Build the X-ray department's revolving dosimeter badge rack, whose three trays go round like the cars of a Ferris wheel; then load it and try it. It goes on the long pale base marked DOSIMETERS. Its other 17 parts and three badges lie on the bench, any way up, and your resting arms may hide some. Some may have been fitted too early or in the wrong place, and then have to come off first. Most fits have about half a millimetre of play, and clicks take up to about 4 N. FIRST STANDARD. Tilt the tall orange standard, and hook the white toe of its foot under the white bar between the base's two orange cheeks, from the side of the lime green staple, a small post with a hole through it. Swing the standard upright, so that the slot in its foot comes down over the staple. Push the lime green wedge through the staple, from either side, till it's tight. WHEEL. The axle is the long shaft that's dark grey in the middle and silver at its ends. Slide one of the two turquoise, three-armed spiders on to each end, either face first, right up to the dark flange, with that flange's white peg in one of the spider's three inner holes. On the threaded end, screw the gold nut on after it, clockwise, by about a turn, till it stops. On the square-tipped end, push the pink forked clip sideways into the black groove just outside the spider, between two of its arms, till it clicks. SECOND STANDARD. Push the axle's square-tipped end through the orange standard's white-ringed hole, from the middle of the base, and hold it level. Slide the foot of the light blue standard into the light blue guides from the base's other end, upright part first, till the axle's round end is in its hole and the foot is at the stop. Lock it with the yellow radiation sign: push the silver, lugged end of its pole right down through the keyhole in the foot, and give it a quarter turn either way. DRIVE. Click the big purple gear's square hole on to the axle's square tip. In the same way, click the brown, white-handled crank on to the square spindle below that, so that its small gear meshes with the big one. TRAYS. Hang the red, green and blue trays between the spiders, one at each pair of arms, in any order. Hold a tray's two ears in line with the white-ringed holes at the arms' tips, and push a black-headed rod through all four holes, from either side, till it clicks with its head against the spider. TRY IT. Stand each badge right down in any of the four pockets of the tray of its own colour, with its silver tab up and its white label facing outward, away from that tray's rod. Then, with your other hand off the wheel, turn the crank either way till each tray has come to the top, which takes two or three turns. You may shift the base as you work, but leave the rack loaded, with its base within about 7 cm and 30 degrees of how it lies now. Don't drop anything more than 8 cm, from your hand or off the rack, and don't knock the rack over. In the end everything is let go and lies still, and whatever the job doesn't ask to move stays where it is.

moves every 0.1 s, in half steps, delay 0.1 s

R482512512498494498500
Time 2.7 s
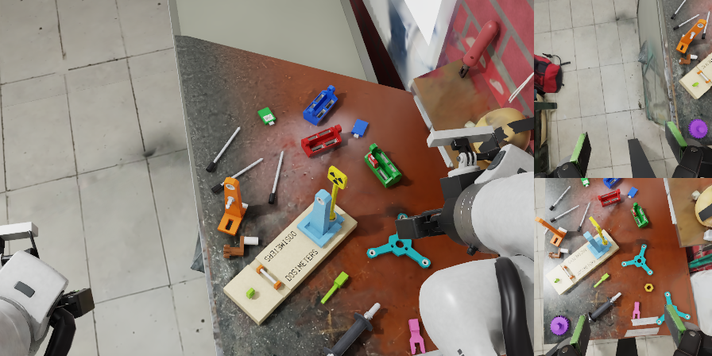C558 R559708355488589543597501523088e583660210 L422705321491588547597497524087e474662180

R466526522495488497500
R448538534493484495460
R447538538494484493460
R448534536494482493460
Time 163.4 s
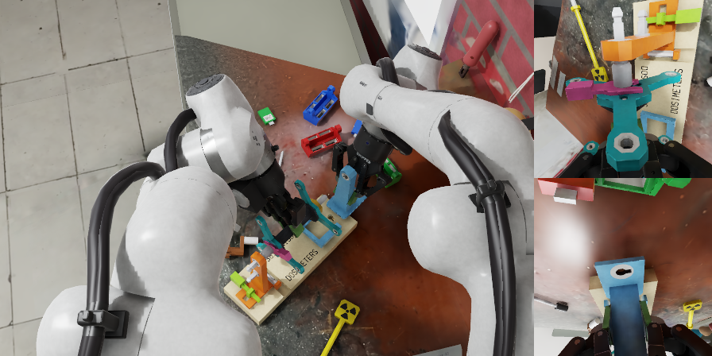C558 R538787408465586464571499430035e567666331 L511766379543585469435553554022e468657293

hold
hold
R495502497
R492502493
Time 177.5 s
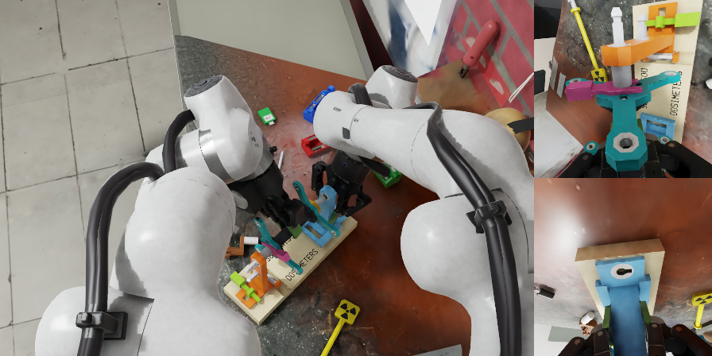C558 R527788398468589467572500430035e563658323 L510766378543585469435553554022e468657292

R481500480
R478500476
R500500500500500500490
hold
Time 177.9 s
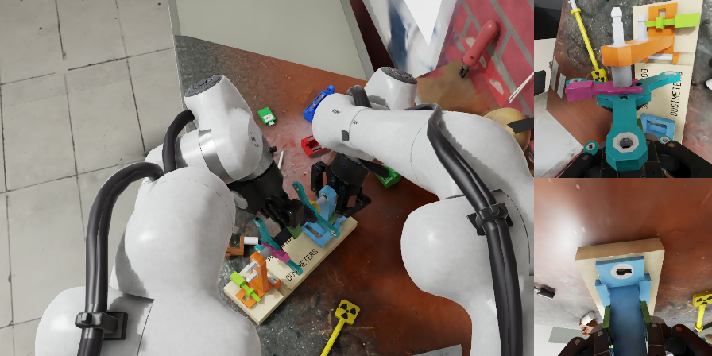C558 R527788397468589468572501430035e562657323 L510766378543585468435553554022e468657292

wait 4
R498500498
R495500495
R494500493
R492500492
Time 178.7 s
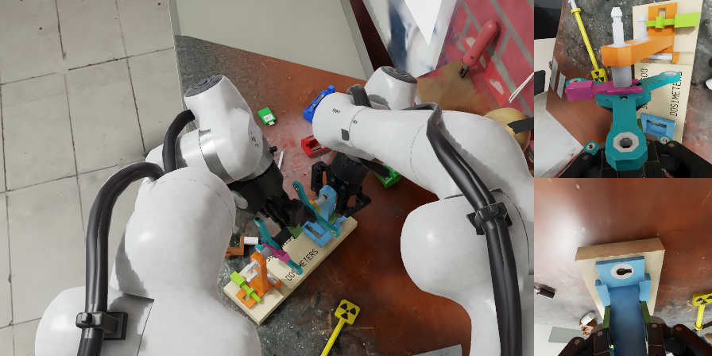C558 R527788397468589468572501430035e562658323 L510766378543585469435553554022e468656292

R490500490
R489500488
R487502486
R484502485
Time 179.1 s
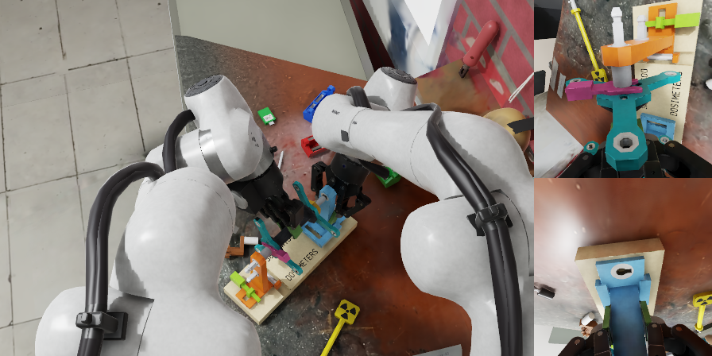C558 R527788397468589468572501430035e562657323 L510766378542585469435553554022e468656292

R484502483
R500500500500500500490
hold
hold
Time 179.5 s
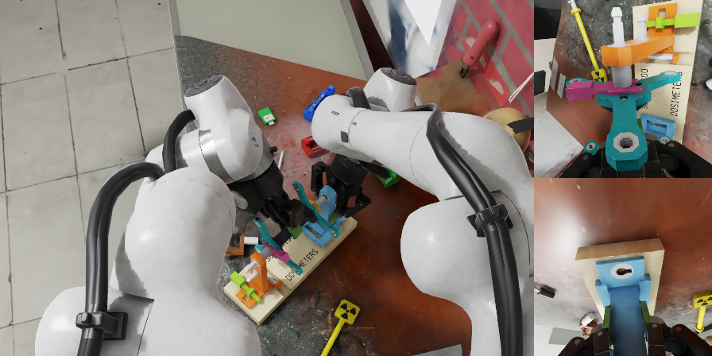C558 R527788397468590469572501430035e562657322 L510766378542585469435553554022e468656292

hold
hold
R498500498
R495500497
R495500495
R492500492
R490500490
R489500488498500500490
R487500486
R484500485
R484500483497500503490
R500500500500500500490
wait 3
R500500502 L503498503
R503502503 L503498503
R503502505 L503498503
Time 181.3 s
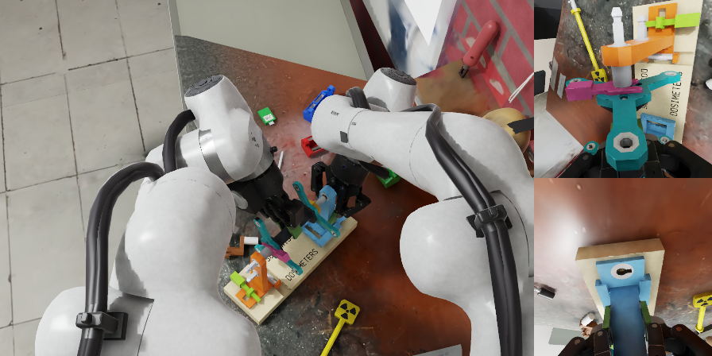C558 R527788397468590469572501430035e562657322 L510766378542585469435553554022e468656292

R505502505 L503498503
R505502505 L503498503
R505502505 L503498503
R505502505 L503498503
R505502505 L503498503
R505502505 L503498503
R505502505 L503498503
R505502505 L502498502
R505502505
R505502505 L502496502502500498490
R505500505500500500490 L500496502
R505500505 L500496502
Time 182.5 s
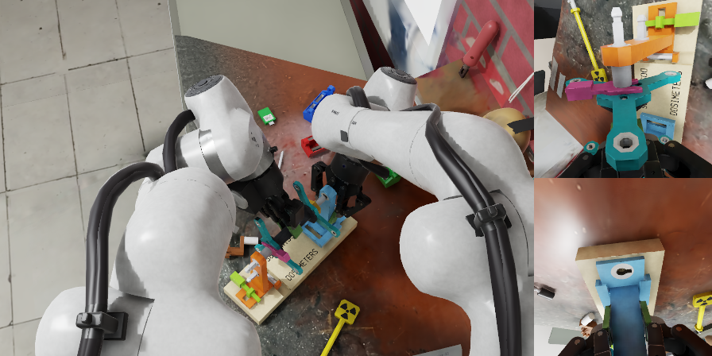C558 R527788397468589468572501431035e562657323 L510766378543585469435553554022e468656292

R505500505 L500494502
R505500505 L500494500
R505500505 L500494500
R505500505 L500496500
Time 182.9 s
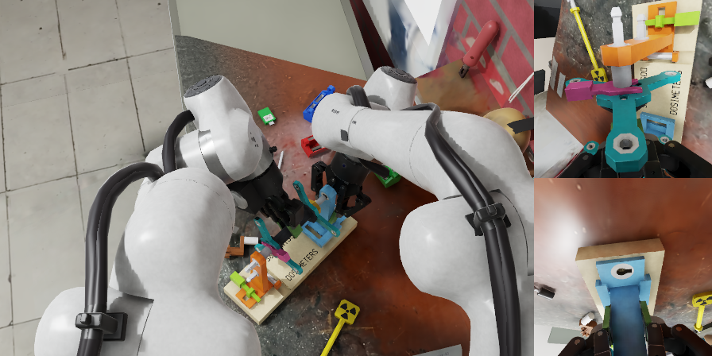C558 R527788398468589468572501431035e562657323 L510766378543585470435553555022e468656292

R505500505
hold
hold
hold
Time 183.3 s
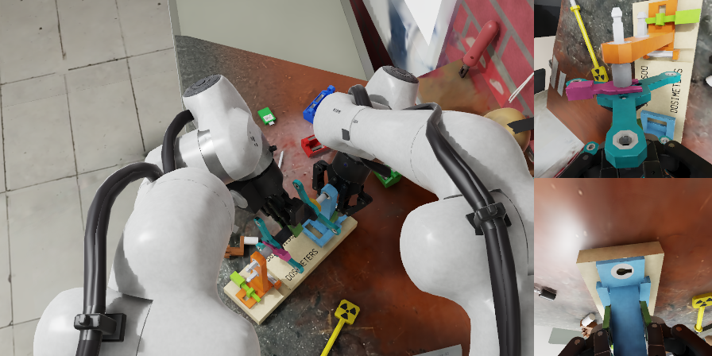C558 R527788398468590468572501431035e562657323 L510766378543585469435553554022e468656292

hold
L499502496
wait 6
R497500497
R494500493
R492500492
R490500490
R490500490
R490500490
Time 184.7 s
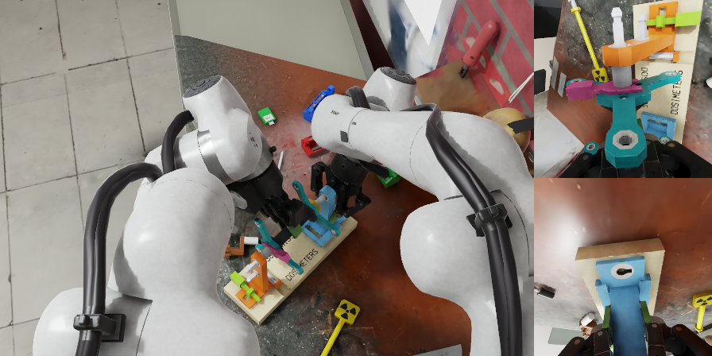C558 R526788397469590468572501431035e562657322 L510766378543585469435553554022e468656292

R489500488
R489500488
R487500486
R487500488
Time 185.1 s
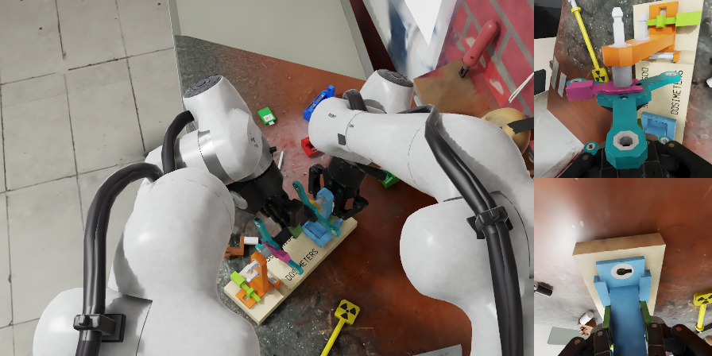C558 R525788396469590468572501431035e562656322 L510766378543585469435553555022e468656292

R492500493
R495500495
R495500495
R495500495
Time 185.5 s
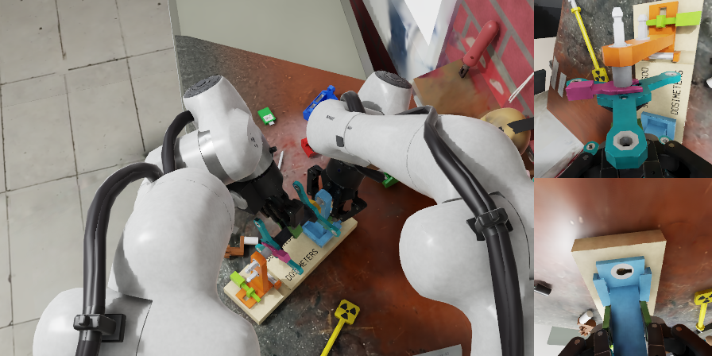C558 R525788395469590469572501431035e562656321 L510766378543585469435553554022e468656292

R495500495
R495500495
R495500495
R495500495
R497500497
R498500498
R498500498500500500514 L500500502500500500514
R498500498500500500510 L500500502500500500514
R498500498500500500510 L500500502500500500514
L500500500500500500507
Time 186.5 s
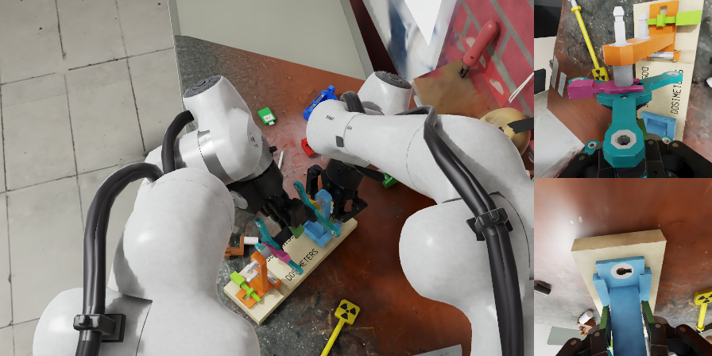C558 R524788395469590469572501431046e562656321 L510766378544585469435553554036e468656292

R511482512 L491484504
R524466524 L482468512
R529444529 L473450516
R528438525 L471448517
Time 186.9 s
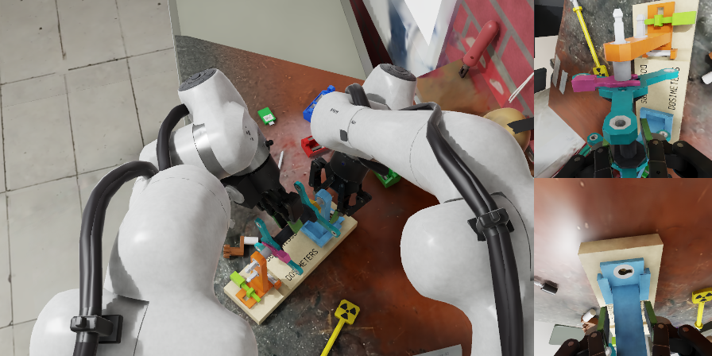C558 R528782399469590469572501430046e562655320 L507760380544585470435553554035e467656291

R513422512 L473450516
R504408501 L473450518
R499406496 L480460512
R502418498 L485474507
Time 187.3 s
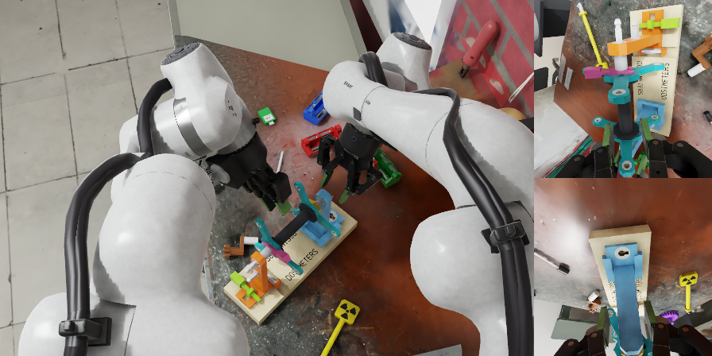C558 R529765401469590469572501431046e564651316 L502750384544585470435553554035e465655291

R502432498 L491484504
R502454498 L493488504
R502450498 L497492503
R502442498
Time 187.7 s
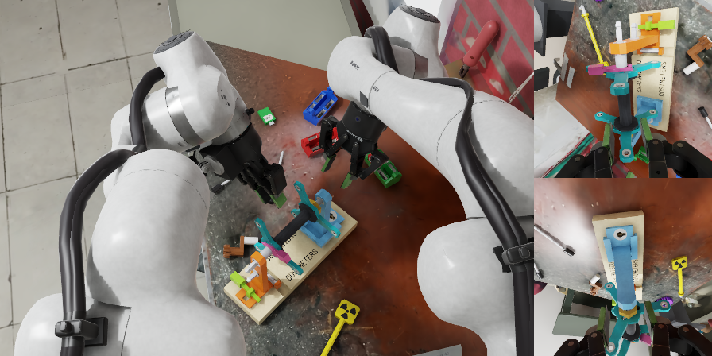C558 R530754401469590469572501431046e564648311 L501748385544585469435553554035e464655291

R502422498
R501444496
R502454498
R502446500
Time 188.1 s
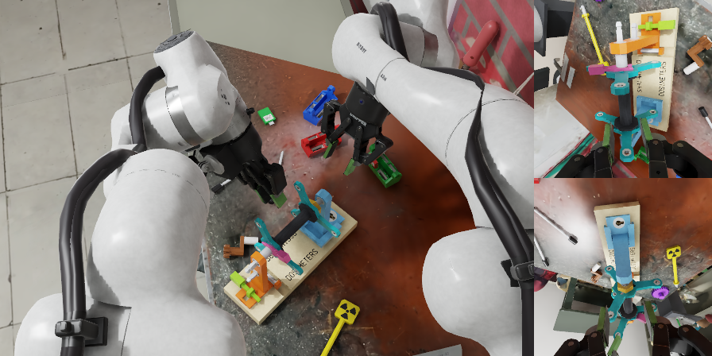C558 R529742401469590469572501431046e564646307 L501748385544585469435553554035e464655291

R502420500
R503444495
R502454498
R502446500
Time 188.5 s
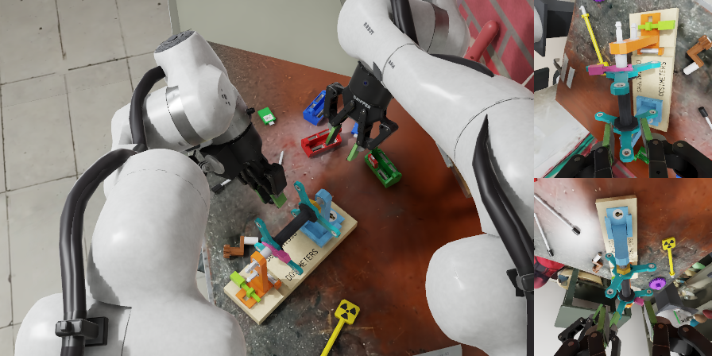C558 R530731401469590469572501431046e565645305 L501748385544585469435553554035e464655291

R502420500
R503446495
R502454498
R500446500
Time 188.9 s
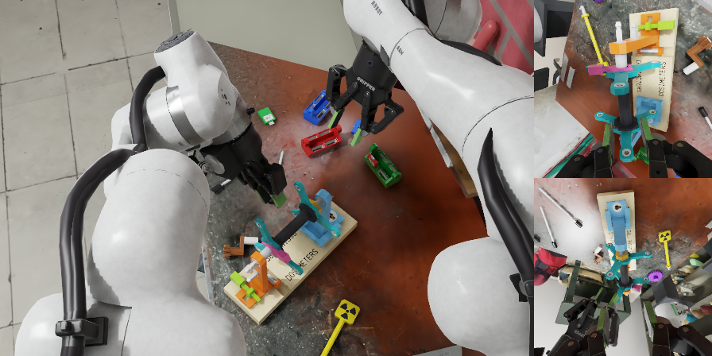C558 R530719401469590469572501431046e565644304 L501748385544585469435553554035e464655291

R502418500
R501446496
R502454498
R500444498
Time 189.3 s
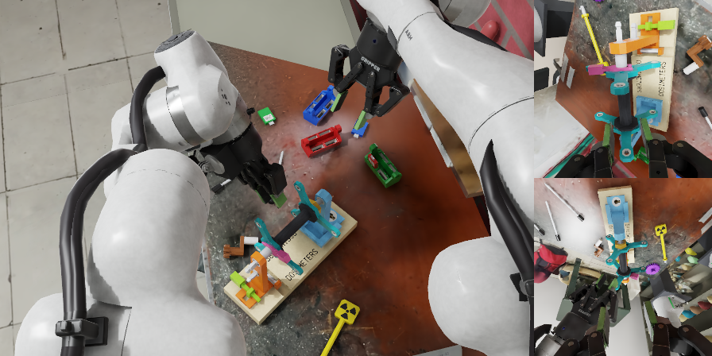C558 R530707401469590469572501431046e565644305 L501748385544585469435553554035e464655291

R500420498
R500446498
R500454500
R500444500
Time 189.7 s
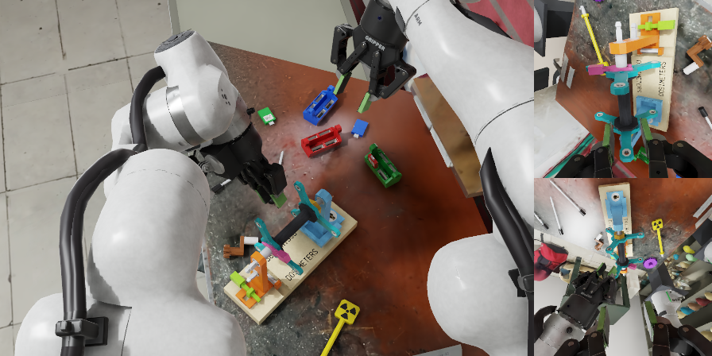C558 R530696401469590469572501431046e565645306 L501748385544585469435553554035e464655291

R501418496
R501444496
R511500477495496503500
R521536457491494506500
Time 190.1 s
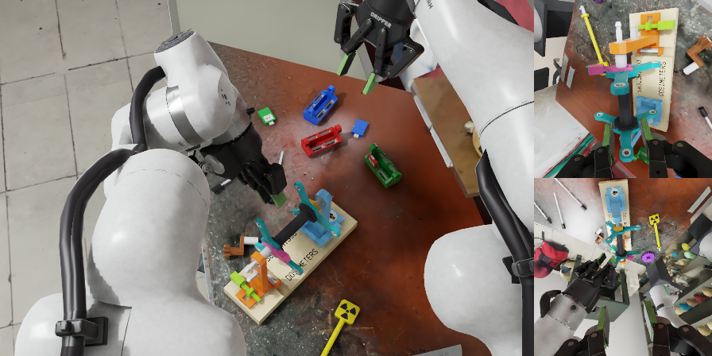C558 R530685400469590468573500431046e565646307 L501748385544585469435553554035e464655291

R523530456495496505500
R515532464499498504500
R511548465497496503500
R517568464495496503500
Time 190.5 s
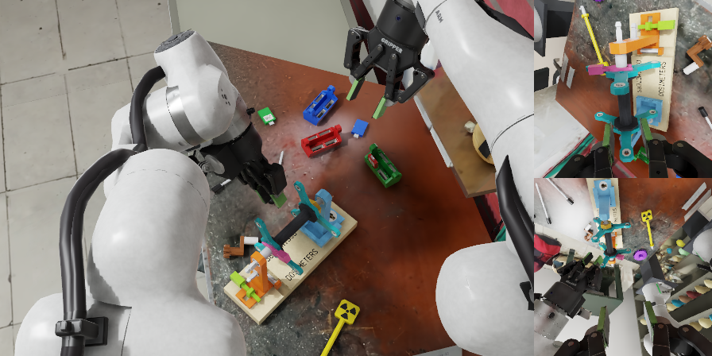C558 R534694391468587463575499433046e566642301 L501748385544585469435553554035e464655291

R515542476
R513536475498498502510
R514546468497496503510
R521566463497496505508
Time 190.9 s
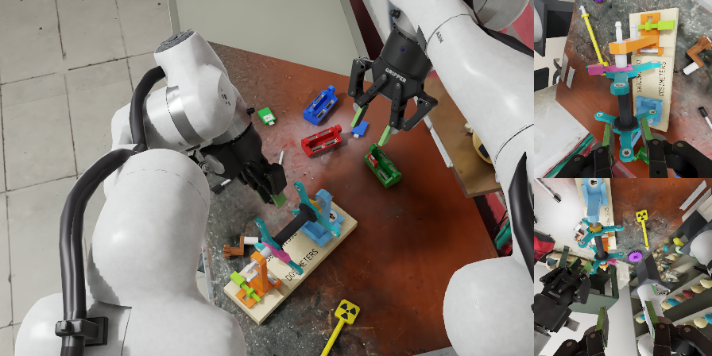C558 R537704386467585460576499435056e567640296 L501748385544585469435553554035e464655291

R515542476
R512534473498498502500
R511544467497496503500
R518566461495496503500
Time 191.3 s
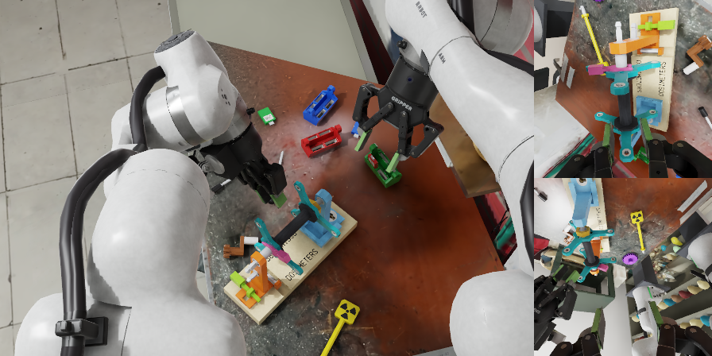C558 R540714380466584457577499436056e568639292 L501748385544585469435553554035e464655291

R513542477
R510534471498498502500
R511542465498496502500
R515562454497496503500
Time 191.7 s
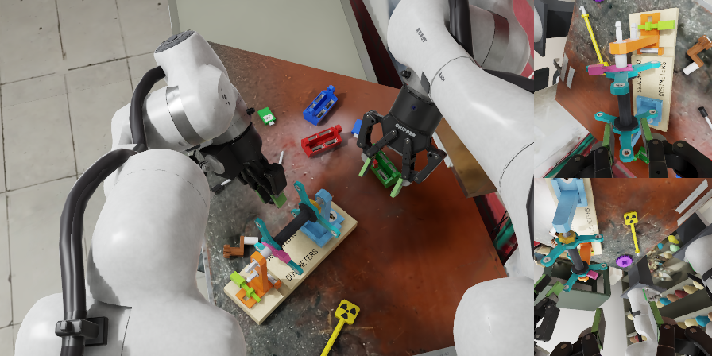C558 R543724374465582455578499438056e568638290 L501748385544585469435553554035e464655291

R511540473
R508534472498498502500
R511542465497496505500
R514562452495496505500
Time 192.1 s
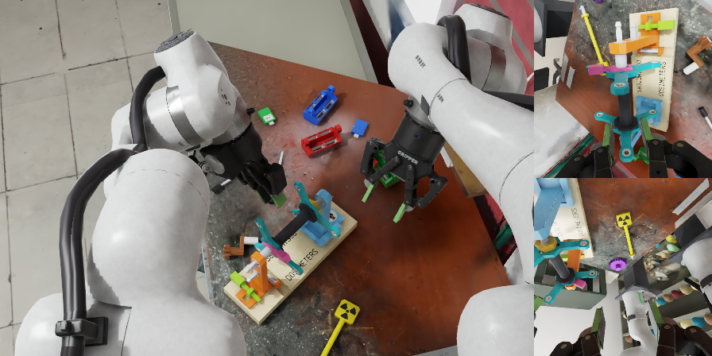C558 R545733367465580452579499439056e568638288 L501748385544585469435553554035e464655291

R508540472
R506532472498498502500
R506540464498496502500
R512562452497496503500
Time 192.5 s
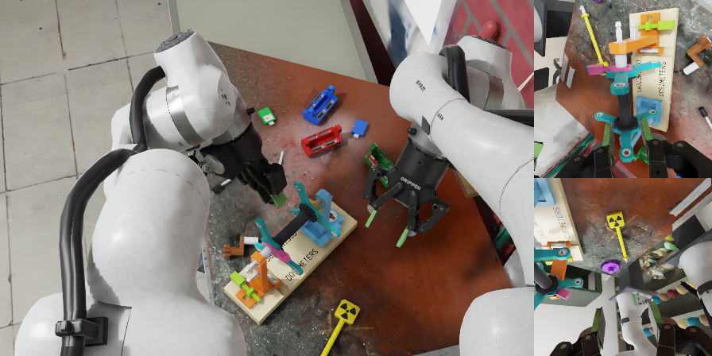C558 R547742360464578449581499441056e569637287 L501748385544585469435553554035e464655291

R510540471
R509532474498498502500
R509542467497496503500
R511564455495496503500
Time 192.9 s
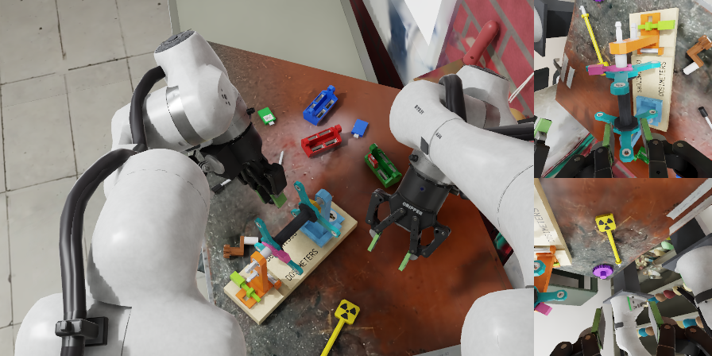C558 R548751353464576447582499442056e569638287 L501748385544585469435553554035e464655291

R509544474
R498540492499498504500
R490552500497496505500
R485576497495496505500
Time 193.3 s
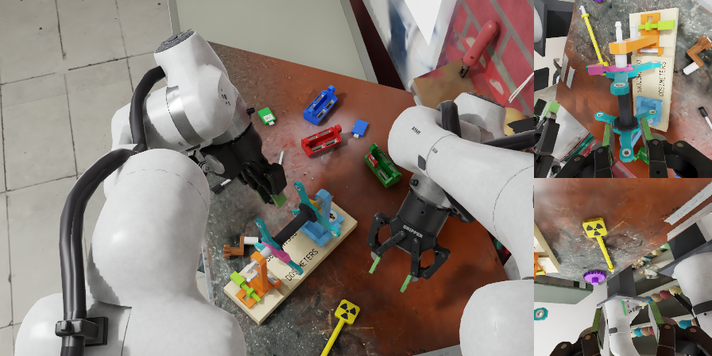C558 R549762350463575444583499444056e569639291 L501748385544585469435553554035e464655291

R490550500
R488536509498498502500
R483542516497498503500
R475572518495496505500
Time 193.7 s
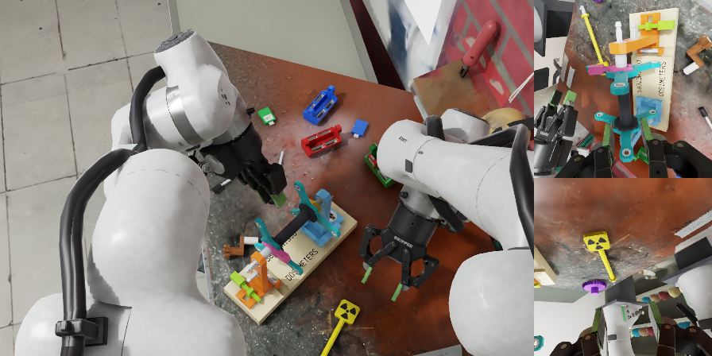C558 R546773350463573442584499446056e568642301 L501748385544585469435553554035e464655291

R483552514
R486534513498498502500
R486528511498498502500
R484544510497498503500
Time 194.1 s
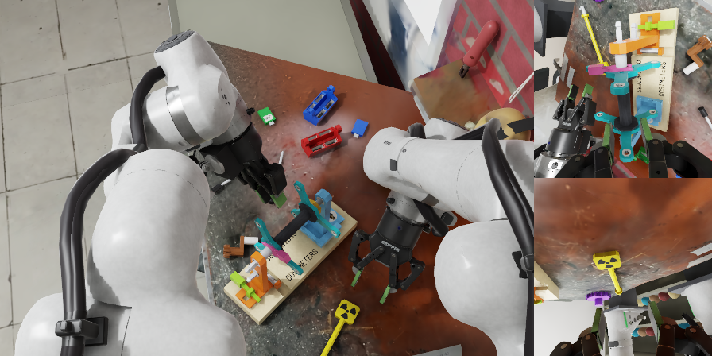C558 R543782353463571440585499447056e568648311 L501748385544585469435553554035e464655291

R486542511
R490524510498500502500
R493510506
R493512504
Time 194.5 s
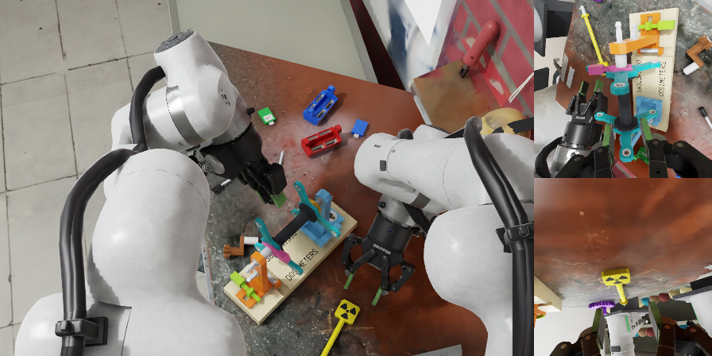C558 R542789354463569438585499448056e567652317 L501748385544585469435553554035e464655291

R493512506498498502500
R493514506
R493514504
R495510503
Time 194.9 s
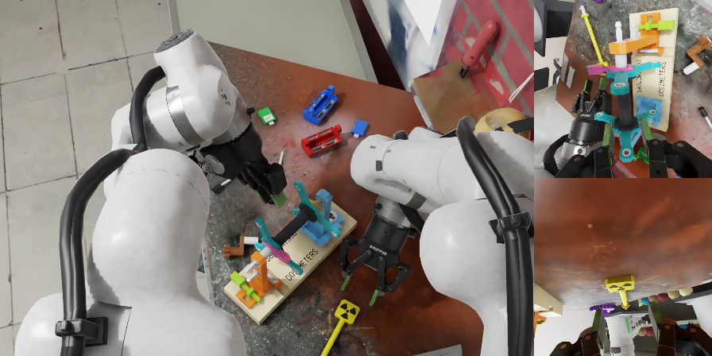C558 R541792355463569437586499449056e567654319 L501748385544585469435553554035e464655291

R493510506
R495510503
R497504503
hold
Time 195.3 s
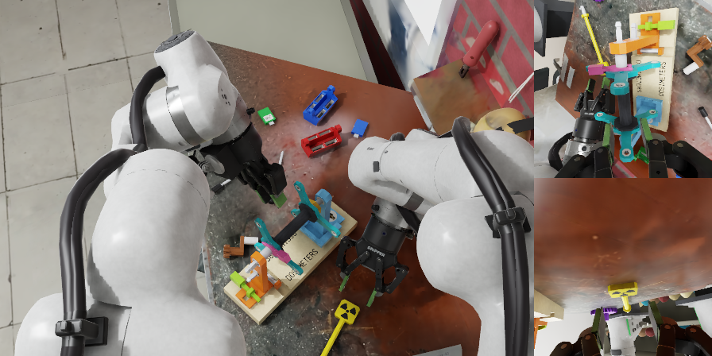C558 R540794355463569437586499449056e567655321 L501748385544585469435553554035e464655291

hold
hold
hold
R494508489498500502500
R488518480
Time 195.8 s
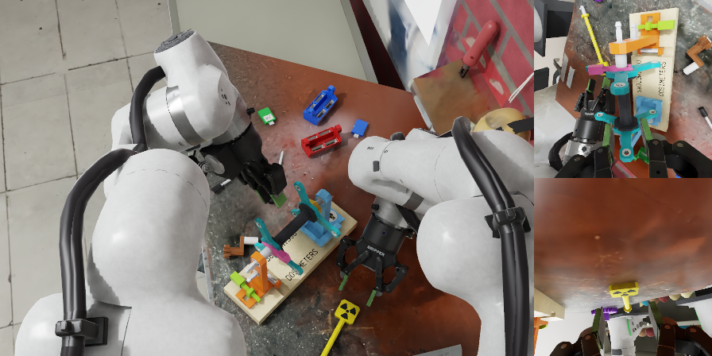C558 R540794355463568437586500449056e566655321 L501748385544585469435553554035e464655291

R490518482
R492516490
R492512492
R492514490
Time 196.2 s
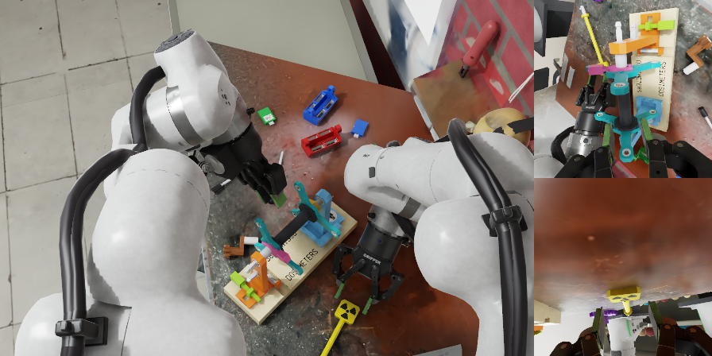C558 R538797352462568437586500449056e566656321 L501748385544585469435553554035e464655291

R492514490
R497508497
R497508495
R496510493
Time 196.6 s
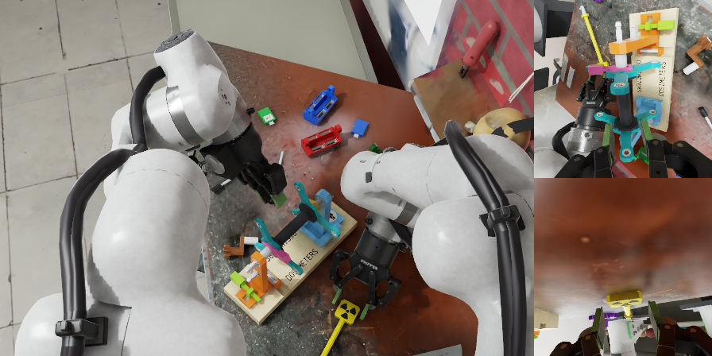C558 R537799350462568437586500449056e565656322 L501748385544585469435553554035e464655291

R494514491
R495510495
R498506500
R500502502500500500460
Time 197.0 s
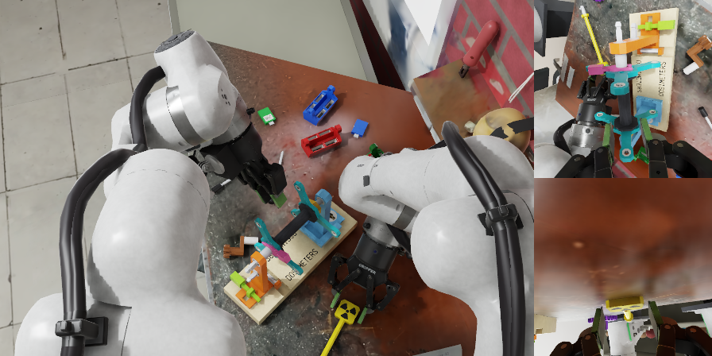C558 R536800349462568437586500449056e565656322 L501748385544585469435553554035e464655291

R500502502500500500460
R500502502500500500460
R500502502500500500460
R500502500500500500461
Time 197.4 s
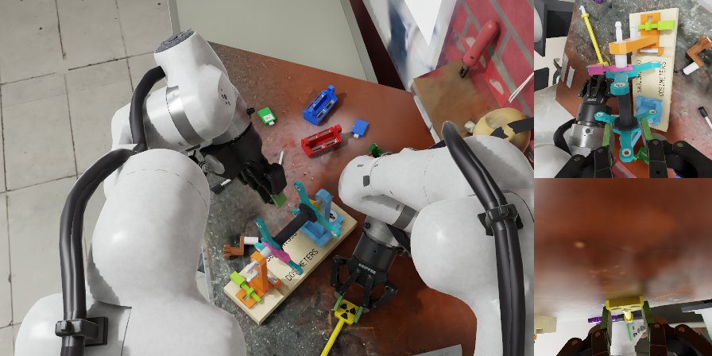C558 R536800349462568437586500449040e565656322 L501748385544585469435553554035e464655291

R500502500500500500461
R500502500500500500461
hold
R500478500
R502456502
R518442506511494502490
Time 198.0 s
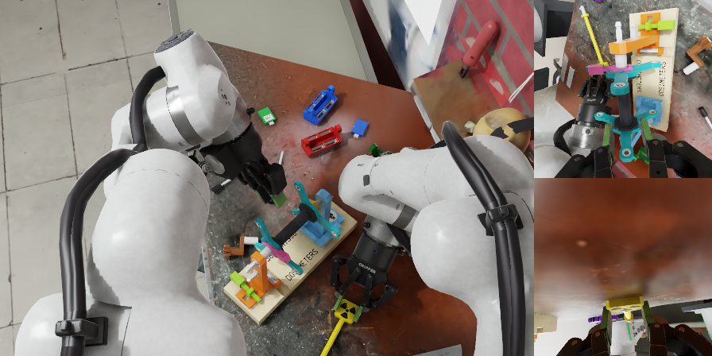C558 R536797350462568437586500449040e565654319 L501748385544585469435553554035e464655291

R533448509519488502490
R545464511527484502490
R548470514529480504490
R549468518531480503490
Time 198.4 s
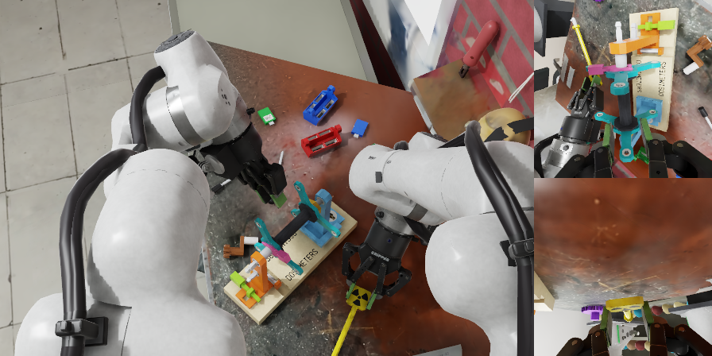C558 R544789354467577446591511460040e567647309 L501748385544585469435553554035e464655291

R545466519531482503490
R530464524533482503490
R518462527531480503490
R503458534531480503490
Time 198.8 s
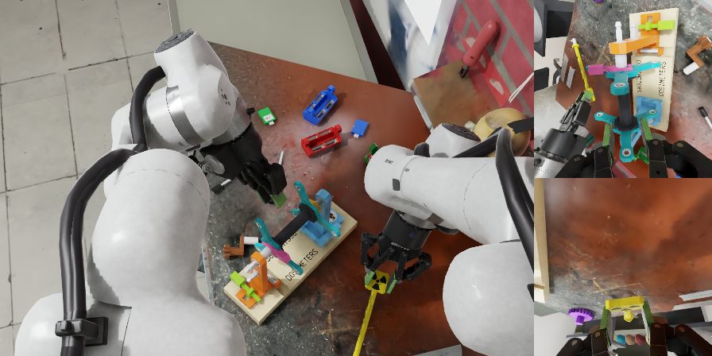C558 R550782360471587461595521477040e568641298 L501748385544585469435553554035e464655291

R500456537531482503490
R496456538532482505490
R494456536532482505490
R496458540532482505490
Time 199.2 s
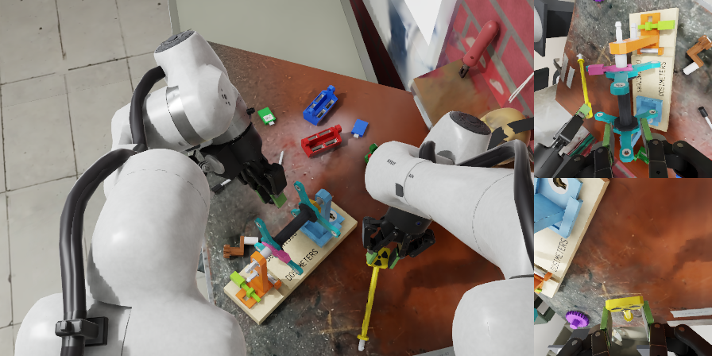C558 R550773369472593478596528496040e567638288 L501748385544585469435553554035e464655291

R496458538531482503490
R494456538532482505490
R494456538532482505490
R494456538532482505490
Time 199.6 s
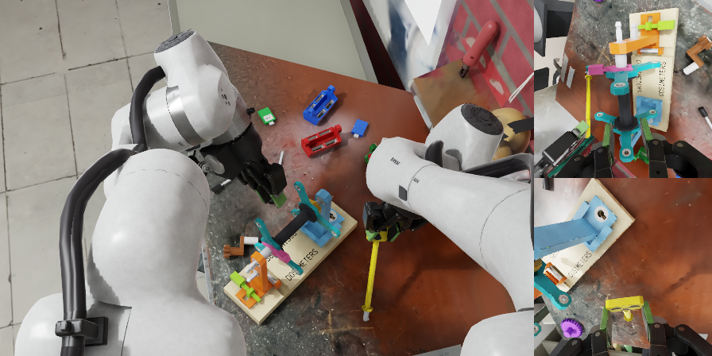C558 R549764378471596497594530516040e567636281 L501748385544585469435553554035e464655291

R496456538532482505490
R494456538532482505490
R496456538532482505490
R494456538532480505490
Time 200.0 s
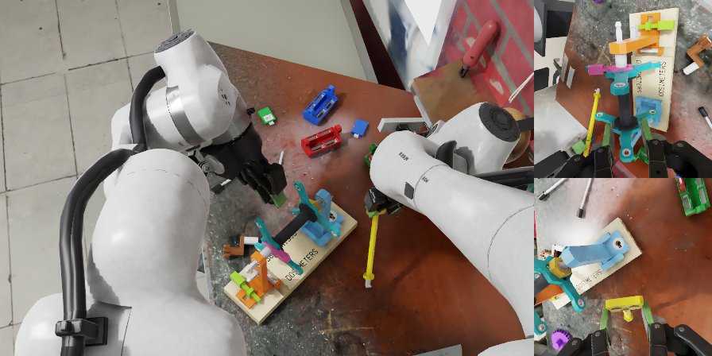C558 R549755387467593514590526535040e568635275 L501748385544585469435553554035e464655291

R494456540532480505490
R490458539532482505490
R488460537534482505490
R471468529534482505490
